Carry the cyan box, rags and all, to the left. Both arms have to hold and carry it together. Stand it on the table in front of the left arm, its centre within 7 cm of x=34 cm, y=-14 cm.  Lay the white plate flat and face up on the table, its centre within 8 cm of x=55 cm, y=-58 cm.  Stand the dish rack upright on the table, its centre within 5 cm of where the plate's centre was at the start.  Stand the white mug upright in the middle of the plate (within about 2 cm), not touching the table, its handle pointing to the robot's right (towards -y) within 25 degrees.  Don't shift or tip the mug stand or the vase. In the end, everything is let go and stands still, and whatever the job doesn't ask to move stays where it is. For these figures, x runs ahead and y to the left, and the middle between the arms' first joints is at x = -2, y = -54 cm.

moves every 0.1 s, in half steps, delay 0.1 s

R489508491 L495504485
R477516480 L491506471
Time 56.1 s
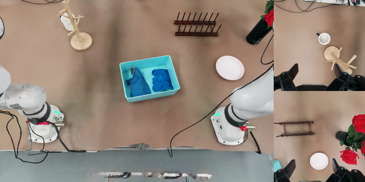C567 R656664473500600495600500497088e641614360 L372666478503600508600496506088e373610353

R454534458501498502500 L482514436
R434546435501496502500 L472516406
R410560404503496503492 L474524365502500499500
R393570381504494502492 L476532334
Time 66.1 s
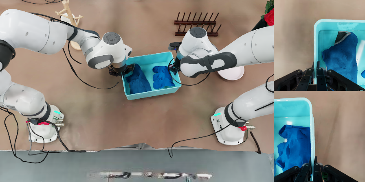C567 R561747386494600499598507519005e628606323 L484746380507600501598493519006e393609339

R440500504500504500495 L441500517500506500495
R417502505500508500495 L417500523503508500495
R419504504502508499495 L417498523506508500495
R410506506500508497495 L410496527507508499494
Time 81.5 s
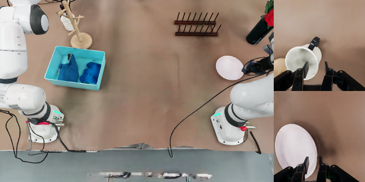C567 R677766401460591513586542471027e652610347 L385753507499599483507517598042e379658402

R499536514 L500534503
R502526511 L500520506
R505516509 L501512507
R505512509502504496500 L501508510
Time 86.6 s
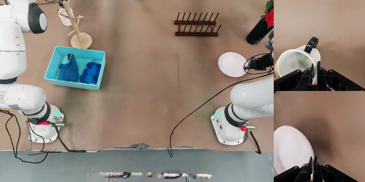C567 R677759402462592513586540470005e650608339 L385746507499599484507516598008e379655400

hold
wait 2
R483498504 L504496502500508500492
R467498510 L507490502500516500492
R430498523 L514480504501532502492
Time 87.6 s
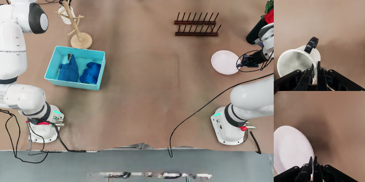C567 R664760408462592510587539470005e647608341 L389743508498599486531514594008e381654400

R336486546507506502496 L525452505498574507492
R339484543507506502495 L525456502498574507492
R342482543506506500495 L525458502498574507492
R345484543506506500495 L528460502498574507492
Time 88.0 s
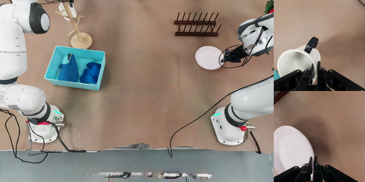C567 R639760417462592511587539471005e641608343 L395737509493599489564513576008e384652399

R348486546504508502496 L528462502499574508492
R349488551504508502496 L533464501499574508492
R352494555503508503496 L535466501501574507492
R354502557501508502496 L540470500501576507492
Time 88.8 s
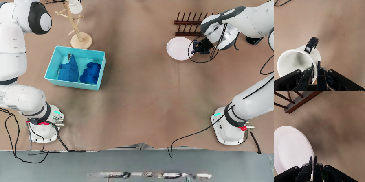C567 R592757431462592513586540469005e628610349 L412729509488599497599513509008e389648395

R351510562501508502496 L562480484504574507492
R351510562500508500496 L571484479504576507492
R352510564500508500496 L579486475504576507492
R352508564502508499496 L588490467505576506492
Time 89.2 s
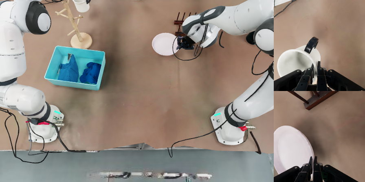C567 R569757439462591514585540467005e619615357 L424727506488599503595512471008e391643392

R350508565502506499496 L597492459505576506492
R356510563502506499496 L602498447505570506492
R363510565503506500496 L606500436505564506492
R385518559503506500496 L603504430505556506492
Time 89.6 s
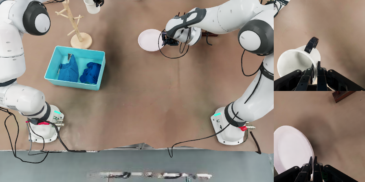C567 R545757446463592515585540465005e610621363 L442728499491599507578512438008e394639388

R405524552 L598506429505548506492
R439540539 L581504438505540506492
R464552528 L566502448507534505492
R484556521 L545498467507526505492
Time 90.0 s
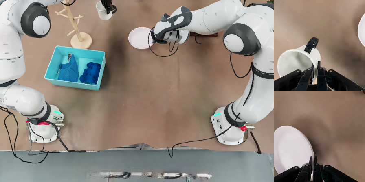C567 R531761452463592516584540464005e601628367 L459731487492599509561511422008e398636384

R493552516 L530494480508520503492
R495542512 L512490495508514503492
R492532509 L500486506508510503492
R491516508 L493484511507506505492
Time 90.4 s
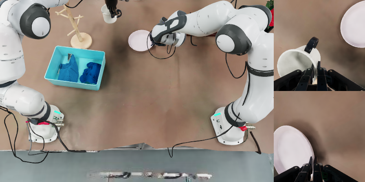C567 R531769453465592516584539463005e598633371 L465732482493599510554512417008e399635383

R494510505 L493484514507504505492
R497508503 L493484514507504505492
R498508501 L493486514507504505492
R498508501 L496486511505502503492
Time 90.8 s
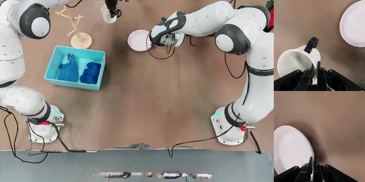C567 R530769454465592517584539463005e598634372 L465732482492599511553513416008e399634382

R498508501 L498490507
R498508501500502503518 L498494504
R498508501500502503518
R498506501498502501518
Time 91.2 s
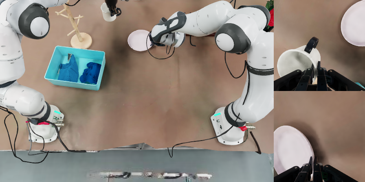C567 R530770454464592517584540463011e598634372 L465730483491599513551516416008e399634382

R498500501498500501505
R497494503
R496490501 L502504499
R499492498 L502504499
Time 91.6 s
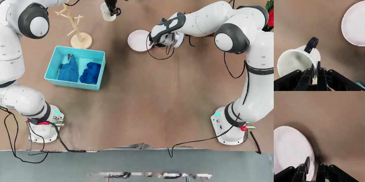C567 R530771454463592517584540462022e598635373 L464730484491599513551516416008e398634382

R500494497 L502504499
R500496494
R500496494
R502496496
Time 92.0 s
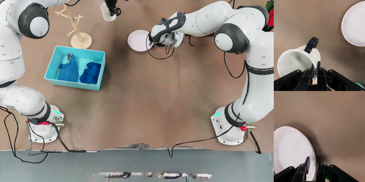C567 R530771455463591517583540462022e598635373 L464730483491599513552516416008e398634382

R502496496
R503496497
R503494497
R502494499
R502494499
R502496499
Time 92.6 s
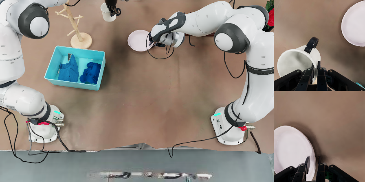C567 R530771454463592516583540462022e598635373 L464730483491599513552516416008e398634382

R503496497
R503498497
R503500497
R505502496
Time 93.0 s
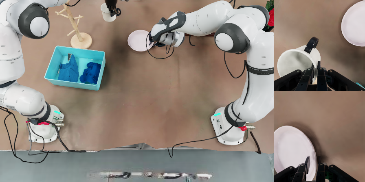C567 R529771454463591516583540462022e598635373 L464730483491599513552516416008e398634382

R505502496
R505502496
R503502497
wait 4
R509484498
R513470494
R526440493502502499500
R538418492500504500500
R555402506496514495500
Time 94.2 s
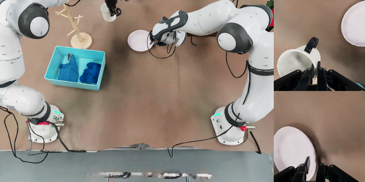C567 R531767454463591517583541462022e600632371 L464730483491599513552516416008e398634382

R568396518492522494500
R584398536488532489500 L512504492
R594406551485540489500 L525506486
R608420568483550486505 L552514471
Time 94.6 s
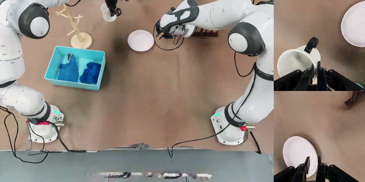C567 R542751459466592517579538452022e606623364 L465730483491599513552516416008e399634382

R618432583483556483505 L571518460
R623442597482560482507 L592524447
R622448609482560482500 L604528443
R623456616482562482505 L610530440
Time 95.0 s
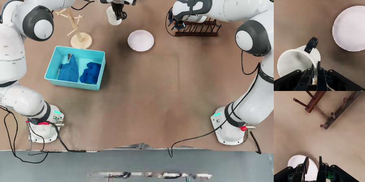C567 R564738470476596514560526425029e611619362 L478734475491599513552516416008e404636381

R624464623482562479500 L608530442
R629482632482564476506 L608530444
R633496639482564473500 L606528446
R628516638484562472505 L605528450
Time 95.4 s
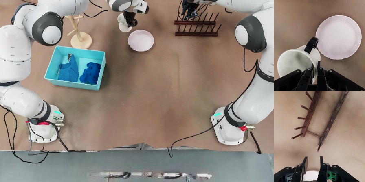C567 R584729483483598508534514407035e613623367 L495738465491599513552516416008e413641380

R623530634482558470500 L605528450
R602544618485550473500 L594526456
R585552606488542474500 L584524462
R560552585493530477500 L561516476
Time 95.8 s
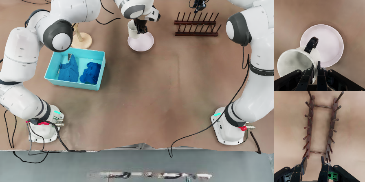C567 R599730495490600502511503401037e612631377 L509742457491599513552516416008e420647379

R541548570496522480500 L544512486
R520534551498514483500 L523504499
R508522538498510486500 L510500505
R502514530500506487500 L502498506
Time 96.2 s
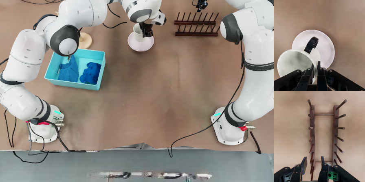C567 R606736502495600499501500400037e612639385 L516744454491599513552516416008e425652378

R502512527501504489500 L498498504
R505514525501504489500
R507516523501504489500
R507516523501502489500
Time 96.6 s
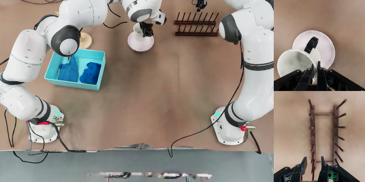C567 R606736503496600499499499400037e612641386 L516744454491599513552516416008e425652379

R504510520502500490500
R503502516502500493500
R502494509
R503490503
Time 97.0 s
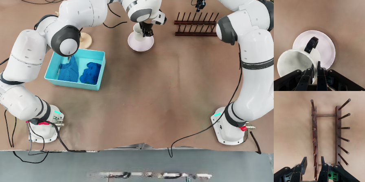C567 R606738505500600499498499400037e611644388 L516744454491599513552516416008e425652379

R503490497
R502494496
R500498494
R499498493
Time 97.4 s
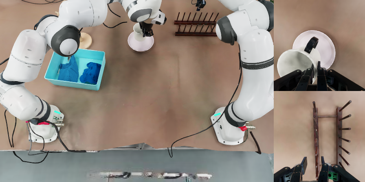C567 R607737506501600500498500400037e611645388 L516744454491599513552516416008e425652379

R498498494
R496498493
R498498494
R498498494
R498498494
R498498494
R498498494
R498500494
R498500494
R497500497
hold
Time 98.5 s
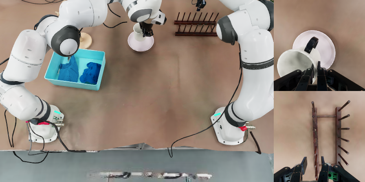C567 R606737505500600499498499400037e611644388 L516744454491599513552516416008e425652379

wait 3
R501514502 L500512500500502500492
R500526500 L500526503499504498492
R499544498 L501546504499506498492
R498556501 L502564506500508497492
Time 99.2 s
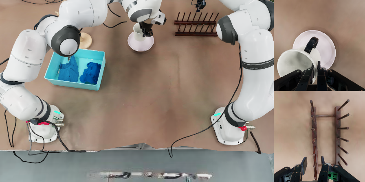C567 R606739504500600499498499400037e611644388 L516745454491599513551516415008e425653379

R500562503 L508568506500508497492
R501564507 L510564505502506496492
R502566511 L510552505
R502566514 L508542506
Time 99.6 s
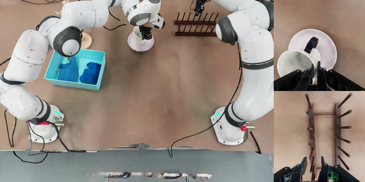C567 R606746503500600498498498400037e610644388 L515753455491599512548515414008e425655380

R502560517 L508530506
R503552519 L508520506
R503538519 L508514506
R503526519 L510512505
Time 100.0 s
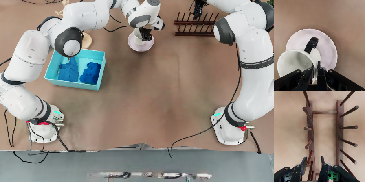C567 R606753502501600498498498400037e609647389 L515756455491599512548515414008e426657380

R500516518503498503463 L510512505503502497528
R500512518503498503463 L507512502500502497528
R500512518503500503465 L504510502500500497528
R497514515503500503481 L502510499499500498518
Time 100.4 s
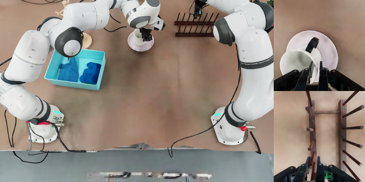C567 R606754503501600499499499400013e609647390 L516756456492599514547516413024e426657380

R496512514503500503492 L500510497498500501507
R496512514501500502492 L497510497
R496512511501500502492 L497508497
R498512507 L500504497
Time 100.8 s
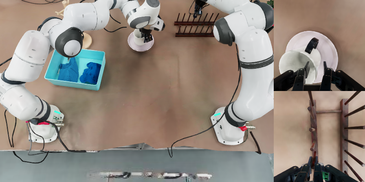C567 R606754504500600500499500400008e610648390 L516757456492599514547516413036e426657380

R498512504
R500512503
R500512503
R500512500
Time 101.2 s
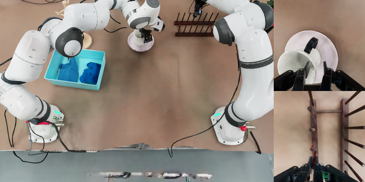C567 R606754505500600500499500400008e610648390 L516757455492599514547516413036e426657381

R500500500
R500488500
R502470499
R502450499
R500442497
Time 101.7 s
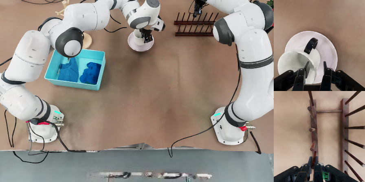C567 R606754505500600500499500400008e610649390 L517757455492599514547516413036e426657381

R502434496
R503442492
R504450489
R504456486
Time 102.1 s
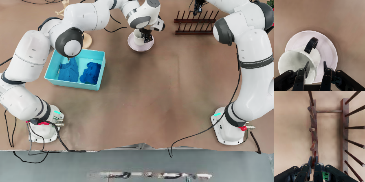C567 R605751506499600501499501400008e610649390 L516757455492599513547516413036e426658381

R505458485
R505458485
R505458485
R504462486
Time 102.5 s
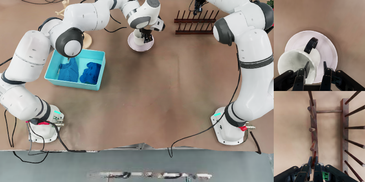C567 R606750506499600501499501400008e610648390 L516757455492599513547516413036e426658381

R501470486
R501482489
R504496489
R505506490
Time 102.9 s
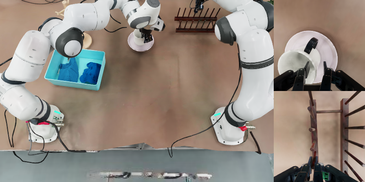C567 R605744506498600500499500400008e610646389 L517757455492599513547516413036e426658381

R508510493
R506508498
R504502502
R502498506
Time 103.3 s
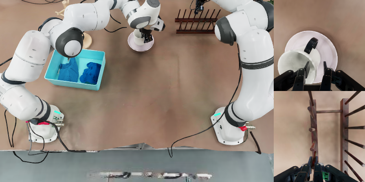C567 R606746504500600499499499400008e610646389 L517757455492599513547516413036e426658381

R500498506
R498498504
hold
hold
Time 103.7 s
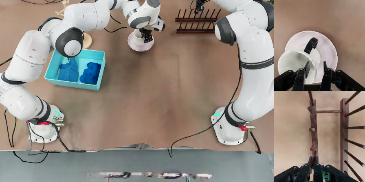C567 R606746505500600500499500400008e610645389 L517757455492599513547516413036e426658381

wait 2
R504500486 L500484497
R507498471500502500492 L502470496
R516498439500504500492 L503438492
R524494411500506500492 L502410487
R534490384498508501492 L493384477
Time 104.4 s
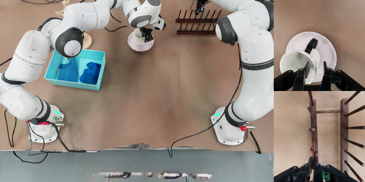C567 R607746501501600500498500400008e610642386 L518754455492599513548516413036e426657380

R539488364498510501492 L484368469
R544486354498512504492 L469370461
R544484352498512504492 L456378451
R548484353500512503492 L446400446
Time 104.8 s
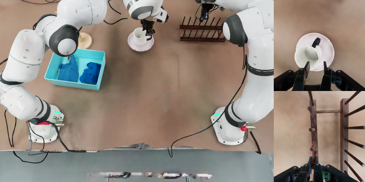C567 R613746485502600500493500400008e611630375 L518735454491598516547518414036e424649377

R551482359501512504492 L442416444493500498500
R553482365501510504492 L446440449492498497500
R555480371502510506492 L452456454492498497500
R560478377502512506492 L463478463490500498500
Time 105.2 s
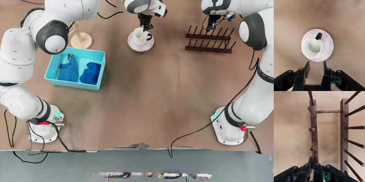C567 R622746464503600499487499401008e618618362 L513721450491598517547519414036e419639373

R564476382502512506492 L473492468492500497500
R571474389504512507492 L481502472492500497500
R575474397504512507492 L485504473492500497500
R578472404505512509492 L488502476492500497500
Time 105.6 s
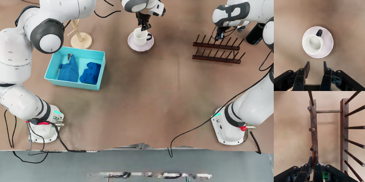C567 R633745446504600497483498402008e630610350 L511719448491598517547519414036e417635371

R581472410507514508492 L487500479493500495500
R583472418508514509492 L488498484495500497500
R582472424508514509492 L491500489
R571482442508512509492 L493504492
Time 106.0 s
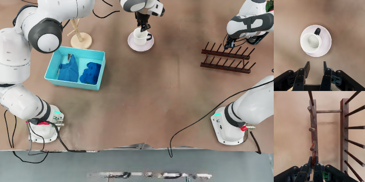C567 R646745430504600497478498402008e645607338 L509719446492599514548516414036e416634371

R560492456507512508492 L499508496
R540510479507510505492 L503508497
R529526497505506503492 L504506502
R523532509504504499492 L505502503
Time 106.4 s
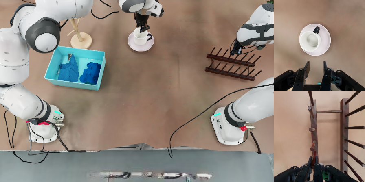C567 R652747421500600498474498403008e653607329 L509719445492599513547516413036e414632370

R524534516 L504500505
R527532522 L504500505
R526530525 L504500505
R528520526 L504500505
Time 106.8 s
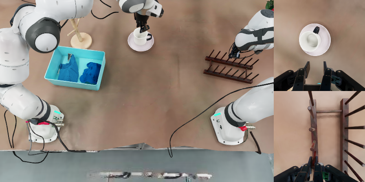C567 R652751419499600500474500403008e652607331 L509719445492599513547516413036e414632370

R528512526 L504500505
R528504526 L504500505
R528498526 L504500505
R528498526 L505500503
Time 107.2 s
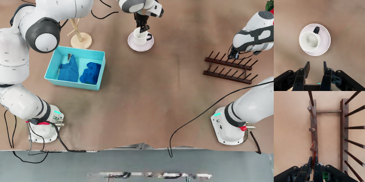C567 R652754419500600499474499403008e649607334 L509719445492599514547516413036e414632370

R528498526 L504500502
R525498523 L504502502
R520498520 L503504500
R510500512 L503504500
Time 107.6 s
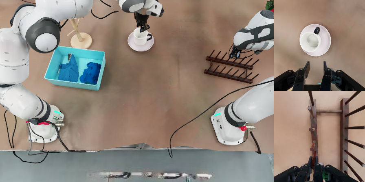C567 R654754421500600500473500404008e648607336 L509719445492599514548516414036e415633370

R504500507
hold
R496498498
R495498497
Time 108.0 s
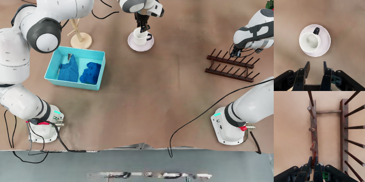C567 R656754423501600500473500404008e647607338 L509720445492599514548516413036e415633370

R495498497
R495498497 L496498498
R495498497 L496498498
R495498497 L496498498
R495498497 L496498498
R495498497 L496498498
R495498497500500503528
R496498495500500503528
R497498497500502503528
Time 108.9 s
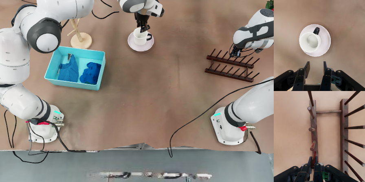C567 R656754423501600500473500404014e647607338 L509720445492599513548516413036e415633371

R497498497500502503516
R497498497
R497498497
R497498497
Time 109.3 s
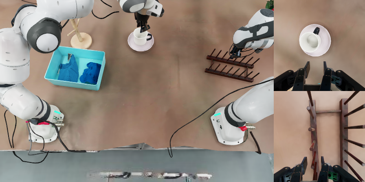C567 R655754423501600500473500404036e647607338 L509720445492599513548516413036e415633371

hold
hold
hold
hold
hold
